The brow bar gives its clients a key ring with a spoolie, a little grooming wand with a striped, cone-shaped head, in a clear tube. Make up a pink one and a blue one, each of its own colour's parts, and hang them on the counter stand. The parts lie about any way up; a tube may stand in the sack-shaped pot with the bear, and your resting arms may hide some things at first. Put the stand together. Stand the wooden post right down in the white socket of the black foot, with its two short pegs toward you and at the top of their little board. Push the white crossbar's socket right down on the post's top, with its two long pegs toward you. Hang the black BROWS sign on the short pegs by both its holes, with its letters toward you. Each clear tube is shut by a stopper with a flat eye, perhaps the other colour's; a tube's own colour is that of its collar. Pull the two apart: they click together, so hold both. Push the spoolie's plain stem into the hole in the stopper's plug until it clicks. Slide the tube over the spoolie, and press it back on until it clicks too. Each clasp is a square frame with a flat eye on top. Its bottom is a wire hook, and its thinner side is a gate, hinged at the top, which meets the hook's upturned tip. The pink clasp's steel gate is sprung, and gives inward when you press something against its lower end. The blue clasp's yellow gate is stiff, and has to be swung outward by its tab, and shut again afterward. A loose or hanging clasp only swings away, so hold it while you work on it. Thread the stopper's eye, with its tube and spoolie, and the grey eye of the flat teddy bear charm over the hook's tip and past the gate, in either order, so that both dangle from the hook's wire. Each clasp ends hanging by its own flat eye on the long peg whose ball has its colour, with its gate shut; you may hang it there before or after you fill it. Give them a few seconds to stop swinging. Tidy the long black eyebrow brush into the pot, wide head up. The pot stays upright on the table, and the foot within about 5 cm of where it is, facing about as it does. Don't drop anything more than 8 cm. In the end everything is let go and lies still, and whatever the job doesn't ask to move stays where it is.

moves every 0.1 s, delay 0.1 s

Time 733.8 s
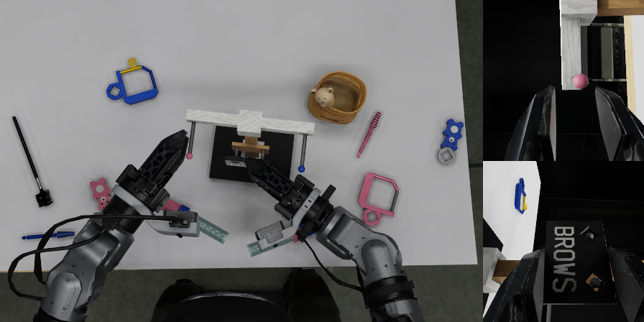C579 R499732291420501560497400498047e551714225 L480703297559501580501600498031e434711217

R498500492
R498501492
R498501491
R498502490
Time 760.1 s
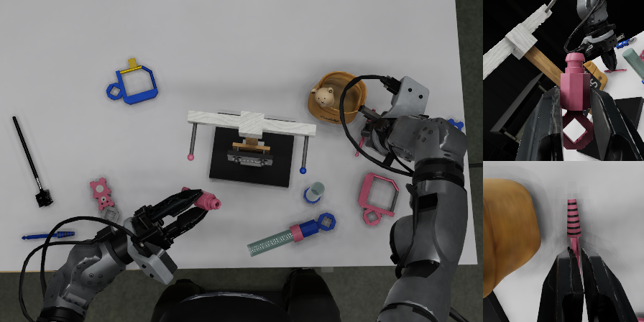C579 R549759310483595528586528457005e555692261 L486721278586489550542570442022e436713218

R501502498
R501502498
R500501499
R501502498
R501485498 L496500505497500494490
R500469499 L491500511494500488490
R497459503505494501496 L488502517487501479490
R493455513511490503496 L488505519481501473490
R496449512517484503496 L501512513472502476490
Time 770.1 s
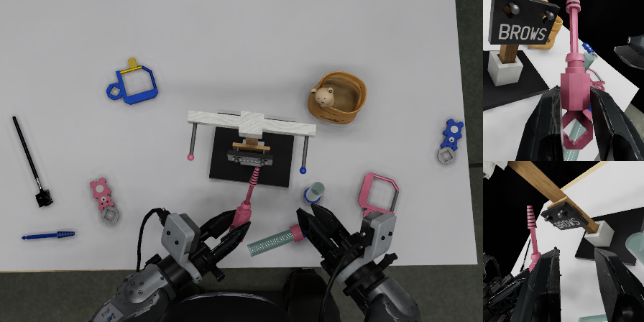C579 R520727276441520578565570532025e551704195 L494733274569518570570458442022e432708213

L442506534485472515490e489488500
L443518536478474516490
L446525536474476516490
L446528535473476515490
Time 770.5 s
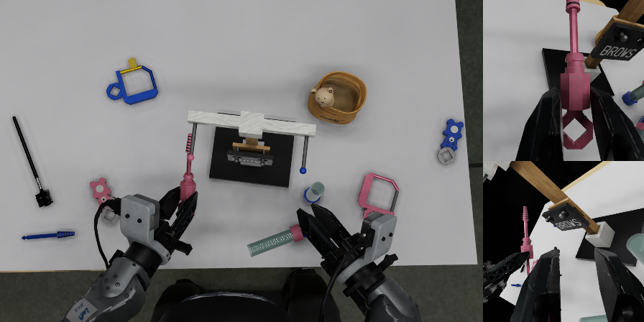C579 R520727275441519578564569532025e551704195 L474737286539545581590465476022e428704215

L445530533472477515490
L441532532471476516490
L440532531471475517490
L440532530471475516490e516504552
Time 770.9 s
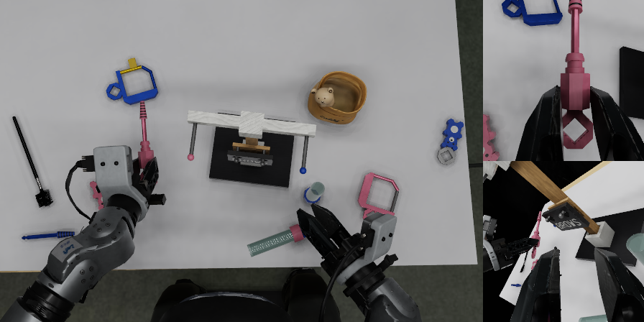C579 R520727275441519578565569532025e551704195 L457746299508572569597480510022e429705230

L450528523475479513490
L458524515479483511490
L471522507488489507490
L484525502494494503490
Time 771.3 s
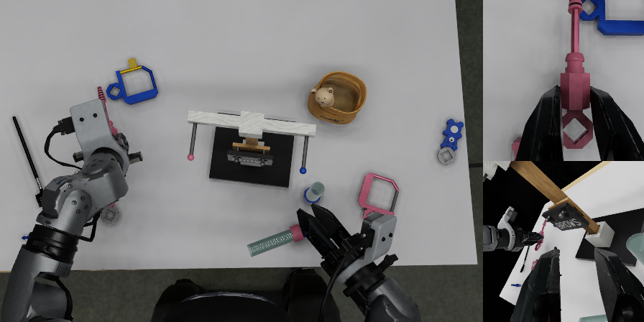C579 R520727275441519578565569532025e551704195 L445754306486587548595497532022e433706242

L491520501499498502490
L493512504
L494504504
L495502502
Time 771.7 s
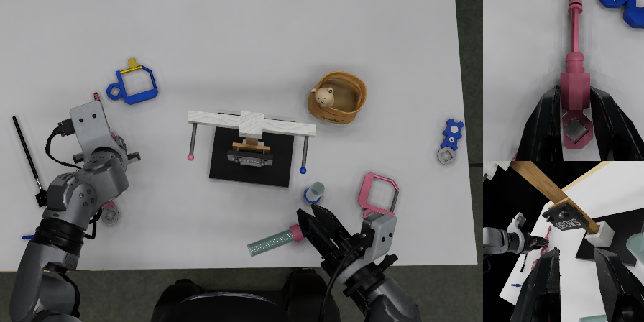C579 R520727275441519578565569532025e551704195 L443760307485586548594498533022e435706244

L495502500
L496501500
L496501500
L496502499
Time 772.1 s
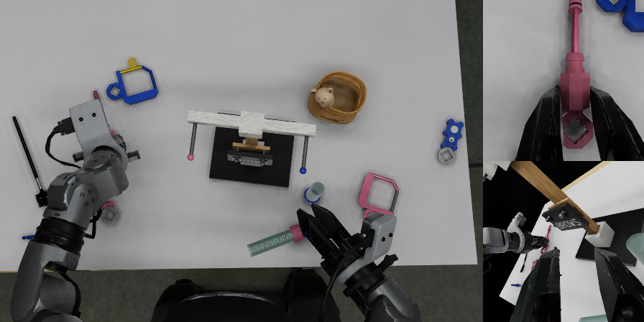C579 R520727275441519578565569532025e551704195 L443760307485586548594498533022e435706244

L496502499
L496501499
L498501500499499500516
L500500500500500500516
L500500501500500500514
L498497504
L498489500
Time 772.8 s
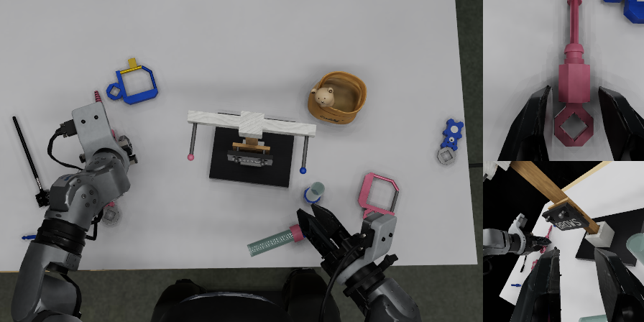C579 R520727275441519578565569532025e551704195 L444761306486587547595498532036e435707243

L500480495
L501473492
L501470493
L507474505507503501540
